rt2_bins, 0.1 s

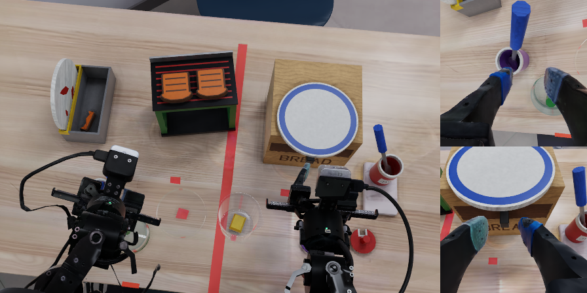R 302 -142 165, 91 2 -42, 2 -100 0, 29. L 232 193 130, 53 18 -83, -11 -96 -28, 31. Camera 54 -10 899, 34 4 -94, 12 -99 0

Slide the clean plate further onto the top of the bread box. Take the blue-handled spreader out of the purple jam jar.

0 128 128 128 128 128 128 173 131 128 129 131 127 126 169
